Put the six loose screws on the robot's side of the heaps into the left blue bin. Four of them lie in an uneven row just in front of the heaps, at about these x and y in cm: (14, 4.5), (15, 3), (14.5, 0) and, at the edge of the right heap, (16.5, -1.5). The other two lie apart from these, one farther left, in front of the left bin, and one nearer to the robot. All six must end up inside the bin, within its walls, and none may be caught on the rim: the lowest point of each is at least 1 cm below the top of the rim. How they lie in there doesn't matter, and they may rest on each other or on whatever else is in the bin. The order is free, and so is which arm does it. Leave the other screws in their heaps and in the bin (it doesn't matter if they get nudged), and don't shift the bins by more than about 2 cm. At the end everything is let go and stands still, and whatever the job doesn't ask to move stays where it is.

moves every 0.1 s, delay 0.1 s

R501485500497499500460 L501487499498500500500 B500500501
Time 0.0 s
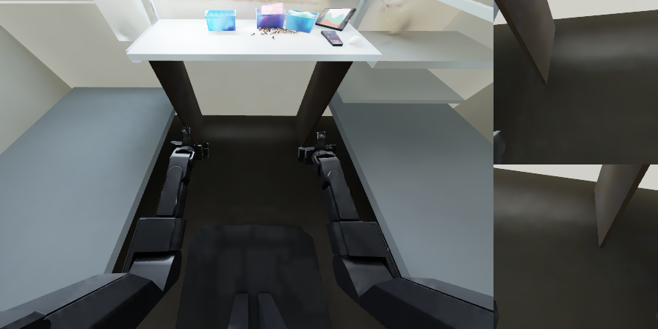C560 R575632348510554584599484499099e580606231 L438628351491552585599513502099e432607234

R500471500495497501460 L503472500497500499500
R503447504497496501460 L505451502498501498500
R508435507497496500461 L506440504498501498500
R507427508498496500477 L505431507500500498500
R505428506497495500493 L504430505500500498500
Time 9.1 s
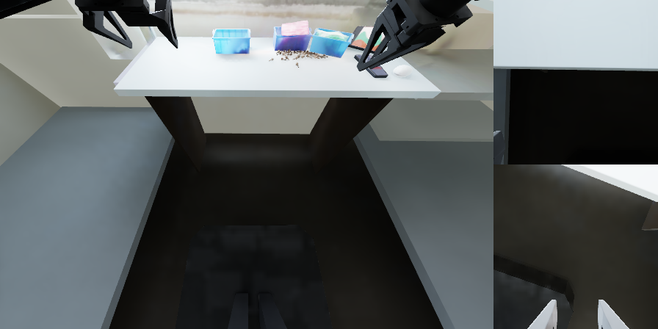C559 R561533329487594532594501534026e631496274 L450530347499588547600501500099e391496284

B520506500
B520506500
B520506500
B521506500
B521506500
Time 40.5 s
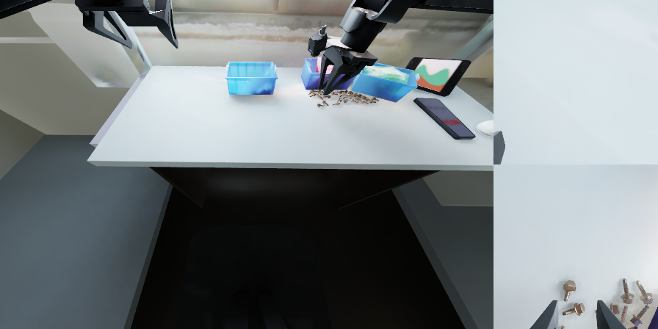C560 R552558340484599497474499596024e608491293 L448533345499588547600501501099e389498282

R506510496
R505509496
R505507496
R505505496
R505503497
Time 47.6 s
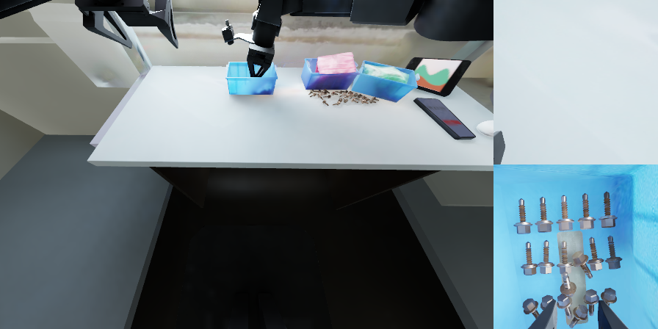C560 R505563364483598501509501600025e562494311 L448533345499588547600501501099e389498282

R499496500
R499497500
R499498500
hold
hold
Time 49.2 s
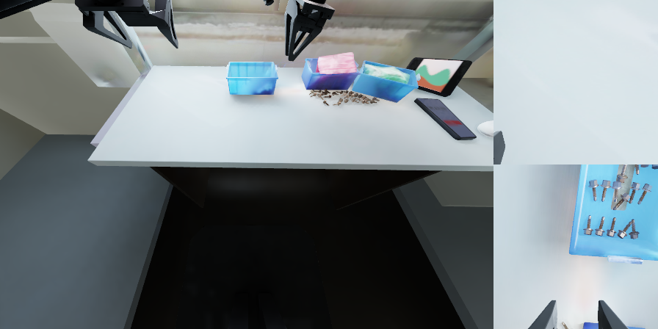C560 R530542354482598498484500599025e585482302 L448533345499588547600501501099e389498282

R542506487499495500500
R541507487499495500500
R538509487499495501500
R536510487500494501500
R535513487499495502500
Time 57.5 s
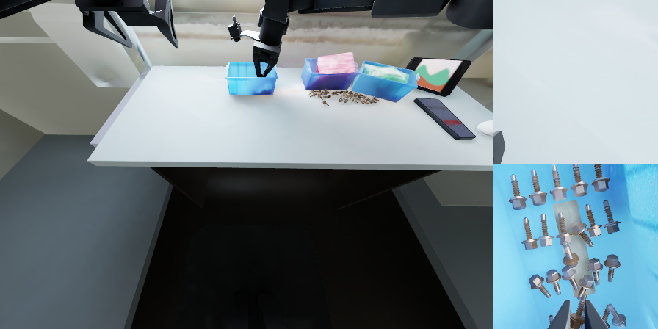C560 R510562363484599503522501598009e569491310 L448533345499588547600501501099e389498282

R494500501501499501516
R493497501501499501516
R493496501501499502513
R493496501
R493496501
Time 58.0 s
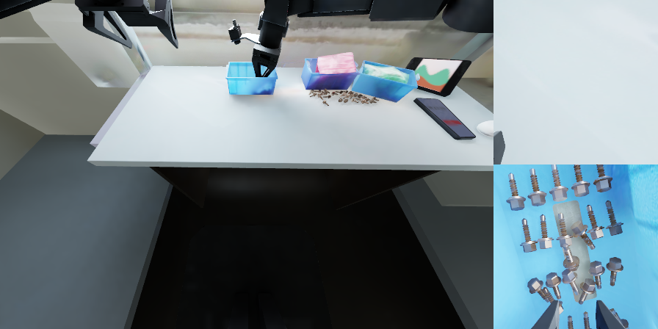C560 R510563363484599502522501598023e568492310 L448533345499588547600501501099e389498282

R494496501
R495498501
R497499501
hold
hold
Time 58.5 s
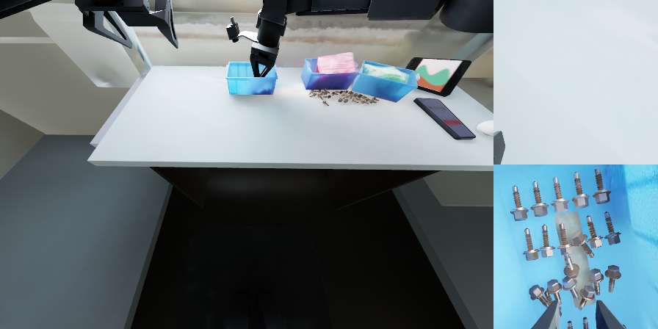C560 R508562363483598503521500598023e569490309 L448533345499588547600501501099e389498282

hold
R503482498
R507466497
R519454493501507501500
R532448490502513501500
R542463484501512500500
R538480482500510500500
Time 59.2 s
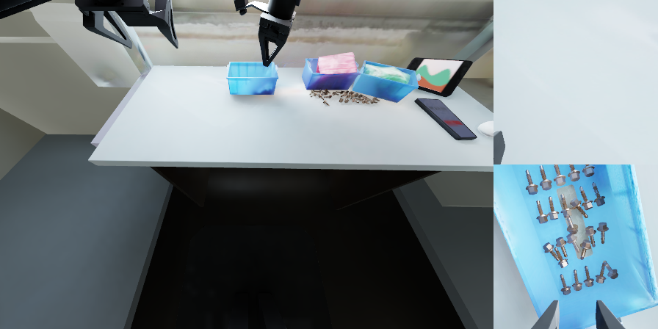C560 R518545361484598507535499594023e578482304 L448533345499588547600501501099e389498282

R533489479499508500500
R536494479499509499500
R540496480499510499500
R540500479499510500500
R538505480499510500500
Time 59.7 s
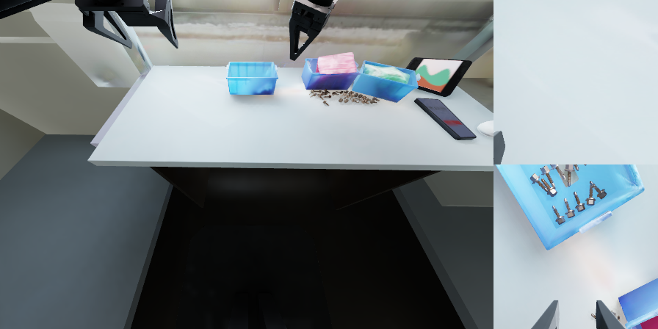C560 R533543354485598510551499586023e595478295 L448533345499588547600501501099e389498282

R538508479499510500500
R537509479499510499500e535507480
R536514480499510499500e535512481
R530517482499509501500
R525520481498508501500
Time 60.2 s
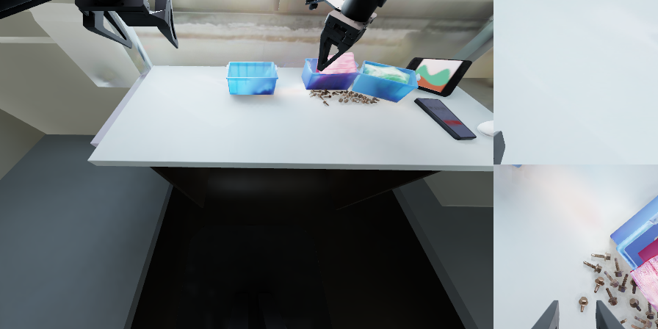C560 R550547347487598513567499574023e608480287 L448533345499588547600501501099e389498282

R520521484498507500500
R518522487498506499500
R514521489498505499500e514516496
R513518489498504500500e514517496
R507511491498502502500
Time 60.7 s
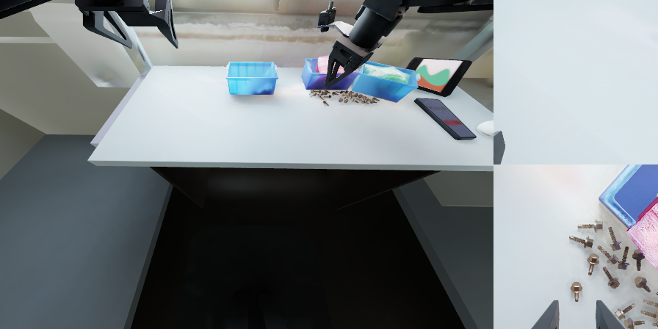C560 R557556343489599513575499567023e614484285 L448533345499588547600501501099e389498282

R505506494
R503505496
R504508495499501500500
R505510495
R505510495e507510498
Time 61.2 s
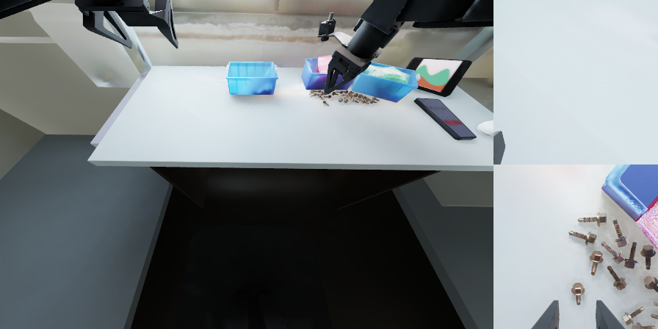C560 R557559343489598514575499566023e616487285 L448533345499588547600501501099e389498282

R505509494499501500500e508510498
R504506494
R504500496
R503499497
R503499497
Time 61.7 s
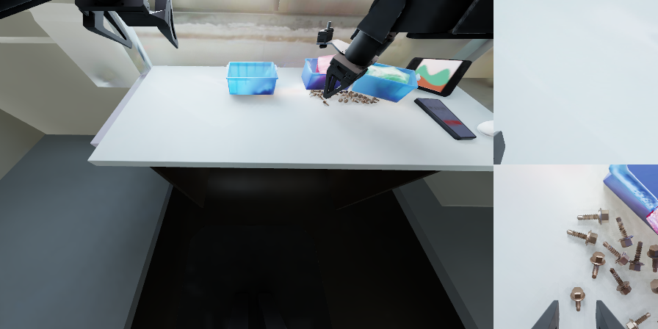C560 R558561342489599513575500566023e617490285 L448533345499588547600501501099e389498282

R503499496
R503499496
R503499497
R501499499
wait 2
R500504500
R501509500
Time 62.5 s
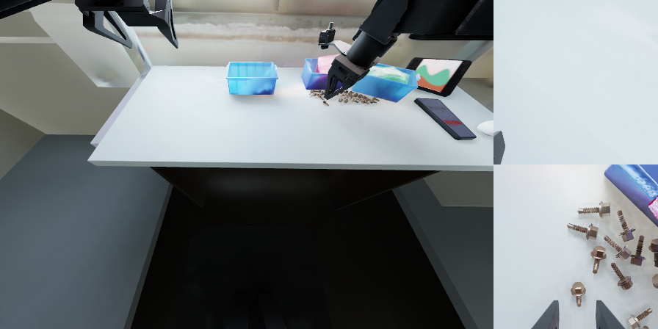C560 R558561342489598513576500565023e618490284 L448533345499588547600501501099e389498282

R501509500
R502511498
R502511499
R502512499
R502510498
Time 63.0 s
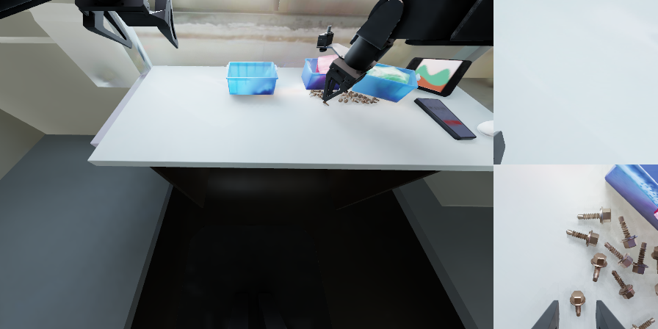C560 R558564342488598514575500566023e618491285 L448533345499588547600501501099e389498282

R502511498e502509502
R502512499e502510503
R500511497
R500504499
hold
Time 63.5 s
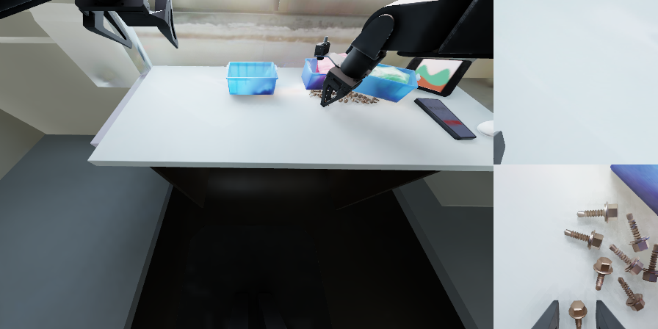C560 R558567342489599513576500565023e618494286 L448533345499588547600501501099e389498282

hold
R500501500500500500477
R500500500500500500477
R500500500499501500490
R500500500499501500492
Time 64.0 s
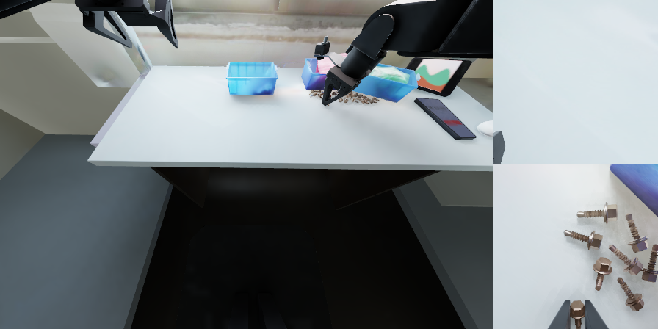C560 R558567342489598514576499565009e618494285 L448533345499588547600501501099e389498282

R500500500500500500492
R500501500500500500492
R498487500
R496472501
R486458507501502501492
R478449514503504501492
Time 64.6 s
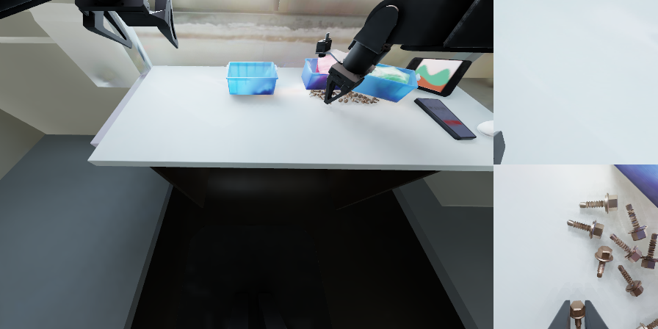C560 R558561341490599511578501563009e616491286 L448533345499588547600501501099e389498282

R467455517503505500492
R461461519503507500492
R460470518502507500492
R462475518502506500492
R470481515501505500492
